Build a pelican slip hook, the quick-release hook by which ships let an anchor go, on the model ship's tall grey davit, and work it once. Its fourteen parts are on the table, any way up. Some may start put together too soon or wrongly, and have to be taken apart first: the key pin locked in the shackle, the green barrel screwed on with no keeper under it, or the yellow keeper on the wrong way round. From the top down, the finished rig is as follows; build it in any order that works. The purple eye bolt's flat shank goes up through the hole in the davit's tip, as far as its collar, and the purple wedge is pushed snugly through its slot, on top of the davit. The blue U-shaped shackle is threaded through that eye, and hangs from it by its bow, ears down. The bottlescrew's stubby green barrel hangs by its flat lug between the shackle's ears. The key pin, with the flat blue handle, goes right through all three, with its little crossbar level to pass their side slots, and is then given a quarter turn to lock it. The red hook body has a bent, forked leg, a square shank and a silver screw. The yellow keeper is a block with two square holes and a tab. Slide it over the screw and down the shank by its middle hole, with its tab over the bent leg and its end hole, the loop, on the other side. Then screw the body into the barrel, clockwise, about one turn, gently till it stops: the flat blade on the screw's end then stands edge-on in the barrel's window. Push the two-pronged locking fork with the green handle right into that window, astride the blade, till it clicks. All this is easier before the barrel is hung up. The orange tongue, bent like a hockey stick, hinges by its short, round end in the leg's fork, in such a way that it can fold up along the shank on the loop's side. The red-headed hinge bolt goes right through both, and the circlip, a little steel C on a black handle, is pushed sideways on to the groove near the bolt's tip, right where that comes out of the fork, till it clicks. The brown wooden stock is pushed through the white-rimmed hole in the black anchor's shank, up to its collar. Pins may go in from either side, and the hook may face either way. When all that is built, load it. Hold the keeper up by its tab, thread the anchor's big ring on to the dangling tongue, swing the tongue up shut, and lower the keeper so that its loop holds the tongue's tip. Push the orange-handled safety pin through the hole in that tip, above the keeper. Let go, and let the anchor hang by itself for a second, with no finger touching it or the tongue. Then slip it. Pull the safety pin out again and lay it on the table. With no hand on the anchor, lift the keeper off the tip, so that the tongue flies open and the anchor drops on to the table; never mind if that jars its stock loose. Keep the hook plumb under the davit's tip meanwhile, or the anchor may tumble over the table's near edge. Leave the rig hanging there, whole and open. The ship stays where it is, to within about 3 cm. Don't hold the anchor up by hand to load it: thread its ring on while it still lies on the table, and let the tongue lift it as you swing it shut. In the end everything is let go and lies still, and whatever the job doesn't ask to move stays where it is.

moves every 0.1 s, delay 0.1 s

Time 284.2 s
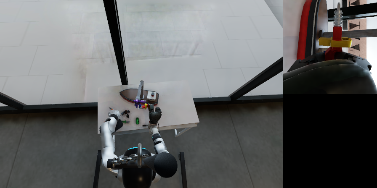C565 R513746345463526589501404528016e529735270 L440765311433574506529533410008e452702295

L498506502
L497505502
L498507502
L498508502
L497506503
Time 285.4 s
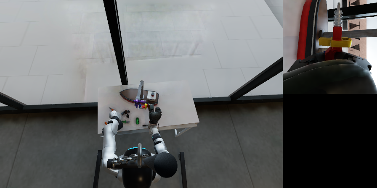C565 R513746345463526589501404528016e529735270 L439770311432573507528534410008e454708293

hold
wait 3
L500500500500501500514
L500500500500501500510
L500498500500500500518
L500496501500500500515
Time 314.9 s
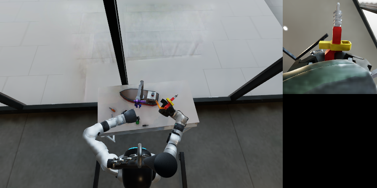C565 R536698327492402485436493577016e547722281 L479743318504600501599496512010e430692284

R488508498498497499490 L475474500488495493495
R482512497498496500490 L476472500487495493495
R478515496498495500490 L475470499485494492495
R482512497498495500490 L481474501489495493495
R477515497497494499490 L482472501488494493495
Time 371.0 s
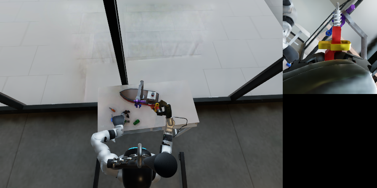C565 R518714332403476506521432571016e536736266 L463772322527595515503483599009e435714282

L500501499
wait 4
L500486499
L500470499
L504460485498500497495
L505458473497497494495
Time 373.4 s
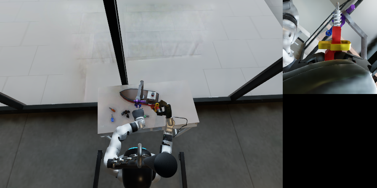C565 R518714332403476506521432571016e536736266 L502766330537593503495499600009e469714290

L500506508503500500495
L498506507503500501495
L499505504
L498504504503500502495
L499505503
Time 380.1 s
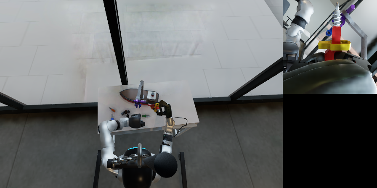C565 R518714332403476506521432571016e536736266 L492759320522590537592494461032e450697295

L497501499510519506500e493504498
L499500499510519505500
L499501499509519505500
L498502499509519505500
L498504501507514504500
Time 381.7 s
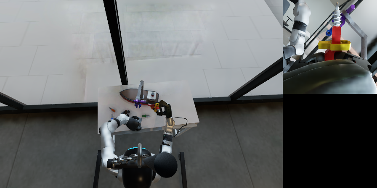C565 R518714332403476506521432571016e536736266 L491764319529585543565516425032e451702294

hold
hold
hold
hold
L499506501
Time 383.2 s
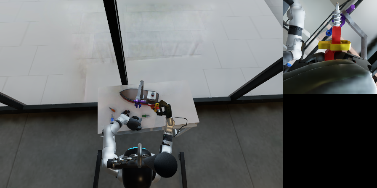C565 R518714332403476505521432571016e536736266 L491770321529585543566515426032e454710292

L500502501501500500491
L500503500500500501492
L500502500500500501471
L500501500500501500473
L500501499500501500480
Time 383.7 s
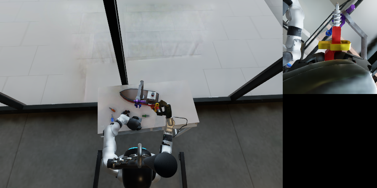C565 R518714332403476505521432571016e536736266 L491771321529585544566515426024e454711292

L500501500500500500480
L500501500500500501480
hold
L500486499
L499471498499500499490
L503475494
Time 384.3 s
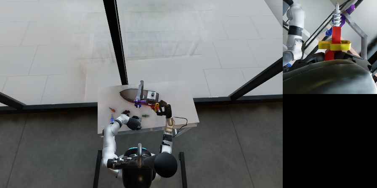C565 R518714332403476505521432571016e536736266 L490766322528585544567516427024e453708293

L502481489493500493490
L501480487488499489490
L497477487485497485490
L500479485484497483490
L500481485484497483490
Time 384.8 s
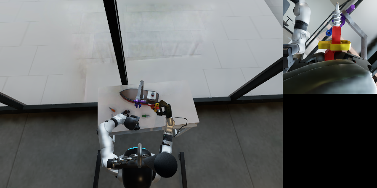C565 R518714332403476505521432571016e536736266 L488759317539587531570494429024e446702293

L500483484483497483490
L500484485483497483490e484506491
L499485486483496483490e483508490
L498484487484497483490
L501483488485498483490
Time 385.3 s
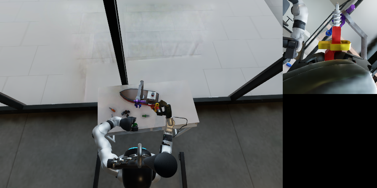C565 R518714332403476505521432571016e536736266 L487754311555583514570464438024e440704290

L500484488484497483490
L499483490485497483490
L500481492486498483490
L500480495487498483490
L498479497488497483490
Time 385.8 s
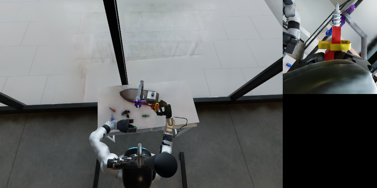C565 R518714332403476505521432571016e536736266 L486750305572569496561434457024e434712282

L497479497488497483490
L497479497488497483490
L497482496487497483490
L496482496487496483490
L495484496486496483490
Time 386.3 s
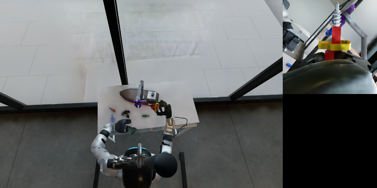C565 R518714332403476505521432571016e536736266 L485745301586549488546414479024e434723273

L495484496486496483490
L496484496485496482490
L496485496485496483490
L497485495485497483490
L497485496485497483490
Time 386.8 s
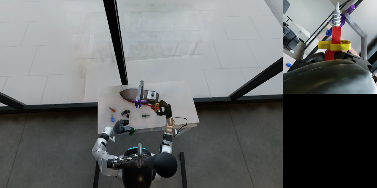C565 R518714332403476505521432571016e536736266 L483740299596522485524403505024e435728267

L497486496484496483490e507513483
R496500499495505496490 L497486497484496483490e509514482
R491499498491510491490 L495486498485496483490
R487499497491514486490 L494485500486496483490
R486499497493515485490 L496486499485496483490
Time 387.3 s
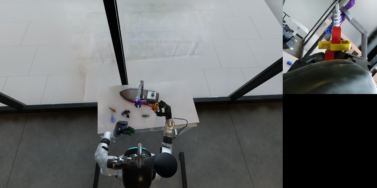C565 R517714331403484516523437574016e535737262 L482736298599496489500405531024e437732261

R487503497495516484490 L497487498485496483490
R487506497498516483490 L498486498485497482490
R489511498501515482490 L499487499485497482490
R488514497504514482490 L499487500484497482490
R488518497507513482490 L499487501484497483490
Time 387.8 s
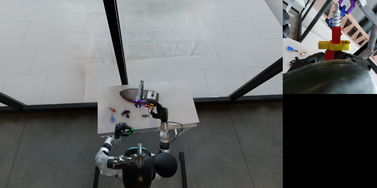C565 R512717330407506536524434572016e533739256 L481732298597474498478416550024e437733256

R488520497509512482490 L499488501484497483490
R487523496512510483490 L500489502484497483490
R487527496513509484490 L500490502484497483490
R487528496515507485490 L501490503485497484490
R488525496514504487490 L502492503487498486490
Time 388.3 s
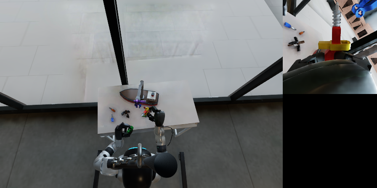C565 R507727329420521556516418554016e531740251 L480728300586452515455441567024e437734251

R489523496512502490490 L502493503489499489490
R492519497509502493490 L505496504493499492490
R494516497508501494490 L507498505495500494490
R495512498507500496490 L508499505497500496490
R496510498506500496490 L507500505498500498490
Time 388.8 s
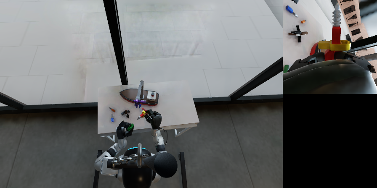C565 R505734328424521561509410542016e532740251 L482727303580445523448454572024e438734251

R496510498505500497490 L507500504499501498490
R496509498505500497490 L506500504499501498490
R496509499505500497490 L506500503499501497490
R497507499503500497490 L505499501
R498505499 L504498499
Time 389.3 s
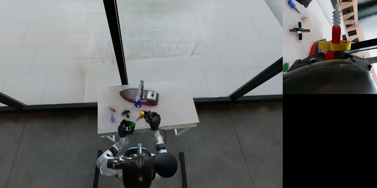C565 R503738328425519563506407535016e532740253 L484728306579444525446458573024e441735253

R499502499 L502497498
L502497497
L503497497
L503496497
L502497497
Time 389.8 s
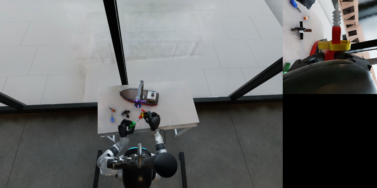C565 R503739327425520563504406535016e532740253 L484729307578444526446458573024e441736253

L501497498
hold
hold
hold
hold
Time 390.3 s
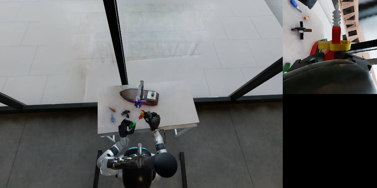C565 R503739327425520563504406535016e532740253 L485728306578442525446458573024e441736253

hold
L499502500498505500490
L498504500497510499490
L499504503497508498490
L501503506498503498490
L502503506
L502501504
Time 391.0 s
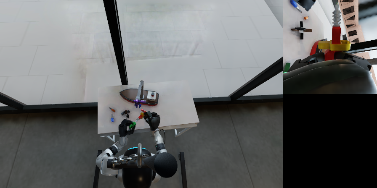C565 R503739327425520563504406535016e532740253 L485729307580443519453461579024e440735255

L500500503
L500500502
L500500502
L500500502
L499500502
hold
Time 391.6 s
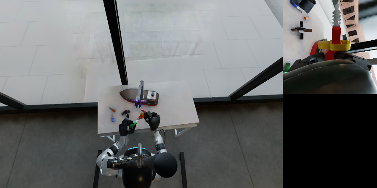C565 R503739327425520563504406535016e532740253 L485729307580443519453461579024e441735255

hold
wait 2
L501500501
L501500502501500499490
L502501503
L503502505
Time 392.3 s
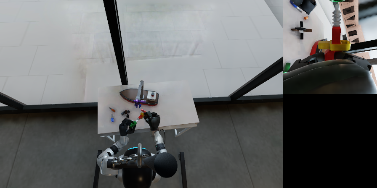C565 R503739327425520563504406535016e532740253 L486729308579442519452461579024e442735256

L504502505
L504503506
L504503505
L504503505
L504503505
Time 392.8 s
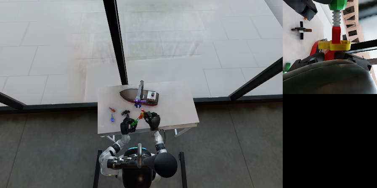C565 R503739327425520563504406535016e532740253 L488730310579442519452461579024e444736258

L504502505
L502502504
L501502503
R498499499 L500500500
hold
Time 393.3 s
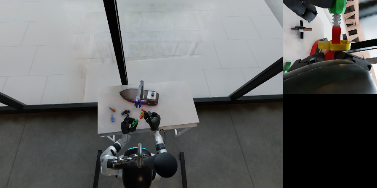C565 R503739328425520563504406535016e533740253 L488731311579442518452460578024e445736259

hold
hold
hold
R500501500498498497490 L501501501505503505490
R501501500495497493490 L501502501510505511490
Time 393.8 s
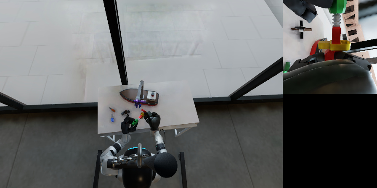C565 R503739328425521563504406535016e533740253 L488731311579442518453460579024e445736260

R501501499493496490490 L501503501514506516490
R502501499492496490490 L501503502515506517490
R502501499492496490490 L501503502515507517490
R501501499491496490490 L501503502514507517490
R501501499491496490490 L501502502514507517490
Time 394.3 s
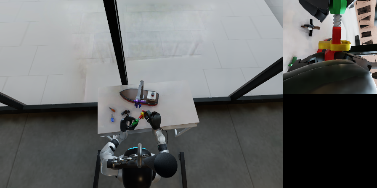C565 R504740327426540555486412546016e536739252 L489732312592460499473435571024e444733266

R501501499491496490490 L502502502514506517490
R502501499491496490490 L502502502515506517490
R501501499492496490490 L501502502515506517490
R501500499492495490490 L501502502514507517490
R501499500492495490490 L501501502514506517490
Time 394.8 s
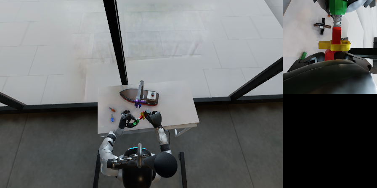C565 R505741327431556545472421555016e539738252 L489733312597484485496419558024e444730271

R501499500492496490490 L501500503515506516490
R501498500492497491490 L501500503515506516490
R501498500492497491490 L501500503515506516490
R501497500492496491490 L500500503514505516490
R501497500493496491490 L501499503514505516490
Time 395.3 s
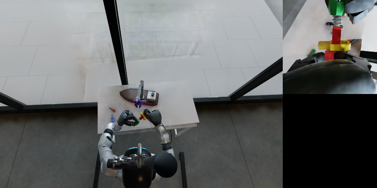C565 R506742327440574530454437563016e542737255 L490734312595517473526410536024e442725277

R502496501493497492490 L501498504515505515490
R502496501493497492490 L501498505515505515490
R502496501492497492490 L500498505515504515490
R502496501492497491490 L500498505515504515490
R502496502492497491490 L501497505516504515490
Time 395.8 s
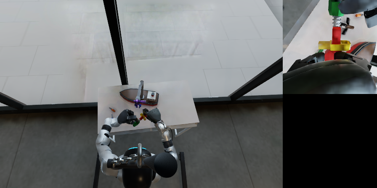C565 R506743326450585518442452566016e544736259 L490735312586541470547413515024e440721280

R502496502493498492490 L501497506516504516490
R502496502493498492490 L500497506516504516490
R502496502493498492490 L501496506516504515490
R502495502492498492490 L501496506516504515490
R502496501492498492490 L501497505516503515490
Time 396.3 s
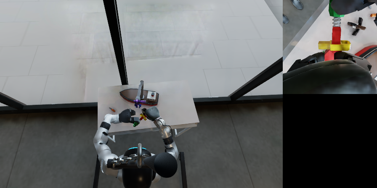C565 R507743326466594504431472567016e546733266 L491735312568569475569428489024e437716282

R502497501491498492490 L501497505516503515490
R502496502492498492490 L502496506516503515490
R502496503492498492490 L502496507516504515490
R502497503492498492490 L502496506516504515490
R502497502492498492490 L502497506515503515490
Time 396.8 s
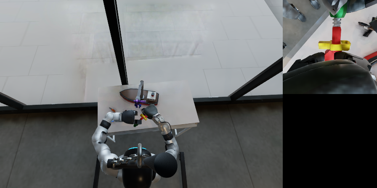C565 R508743326482598490424493565016e546729272 L491736312547587488581452468024e436713284

R502497502492499492490 L501496506516503515490
R502496502492499492490 L501496506516503515490
R501496503492499492490 L502495506516503515490
R502496503491499492490 L502495506516503515490
R502496503492499492490 L502496506516503515490
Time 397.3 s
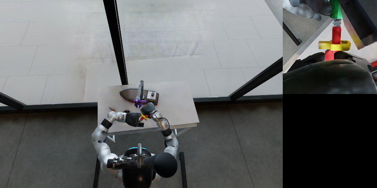C565 R508743326498597477422513561016e545725279 L492736312524597505586481452024e436710286

R501496503492499492490 L502495506516503514490
R501496503492499492490 L502496506516503514490
R501497503491499492490 L503496506516503514490
R501497503491499492490 L503496506517503515490
R501497503491499492490 L503496505517503515490
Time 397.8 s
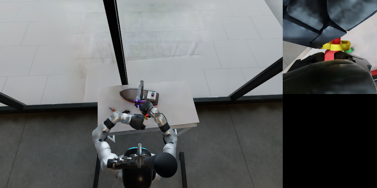C565 R509743326515593466422532554016e542721284 L493737312502596526582514444024e438707288

R501497503491499492490 L503496505516503514490
R501497503491499492490 L503496505516503514490
R501496503495501495490 L502495505511501508490
R500496502498502499490 L501494505506500503490
R500496503500503501490 L500494506502498499490
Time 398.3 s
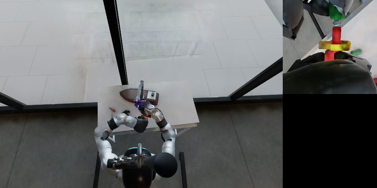C565 R509743326528586458425547547016e539717288 L494738311488589543574537443024e441706290

R500495504500503502490 L500494507502498499490
R500495504500503502490 L501493506502498499490
R500495503500503502490 L501493506502498499490
R500496502500503502490 L501494505
R500497502 L500496504
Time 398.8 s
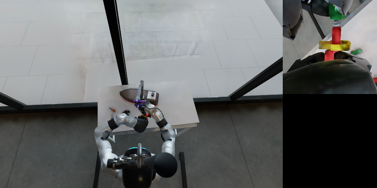C565 R509742327527587458426546548016e539717289 L494737312487589544574538444024e441705290

R499498501 L500497503
L501498501
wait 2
L500499500
L500500500
L499500499500500499520
L499500499500500499520
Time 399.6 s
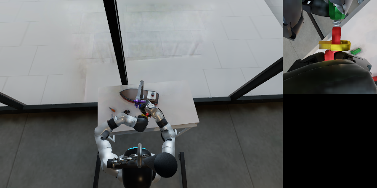C565 R509742327525587457426546549016e539717289 L494736313487589544574538445024e441705290

L499501499500500500516
L497505497499501502510
R502500501 L497505496499501502508
R502500501 L497505496499501502506
R502500501 L497506496499501503506
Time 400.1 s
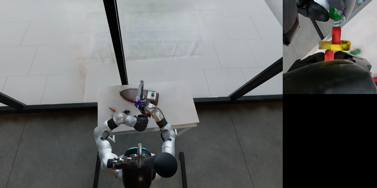C565 R509742327526587457425546548016e539717289 L494735313489588546576537447032e441705290

L497505497498501502505
L498504497498501502505
L499503498499501501505
L500502499499500500505
L500501500500500500505
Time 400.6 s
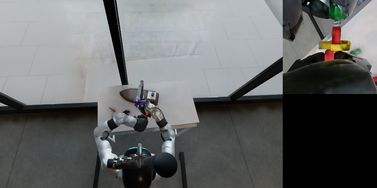C565 R509742327526587457425546548016e539717289 L494736312488589545575538446033e441705290

hold
hold
R501501499502502504490 L500499500495500493500
R502501498503504507490 L500499500490500487500
R502500497505506510490 L500498501487500483500
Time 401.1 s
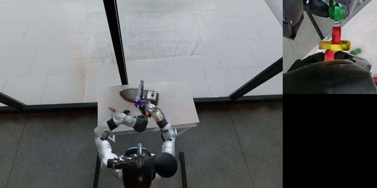C565 R510743326523588457425544550016e540718287 L494736312494592539577529443033e440706289

R501498498506506511490 L500497502487499482500
R501499497506506511490 L500497502487499482500
R501498498506506511490 L500496501487498482500
R501498498506507511490 L500496501487497482500
R501498498507507510490 L499496501487497482500
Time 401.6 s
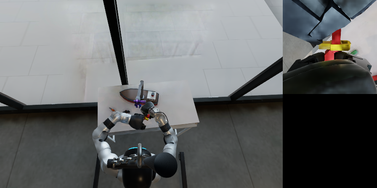C565 R510744324505592462425528559016e544723282 L494736312518596519582496442033e438709287

R501498498507508510490 L499497502487496482500
R502498498507508510490 L499497502487496483500
R502498499507508510490 L500497501486495483500
R502498498507507510490 L501496500486495483500
R502499498506507509490 L501496500485494482500
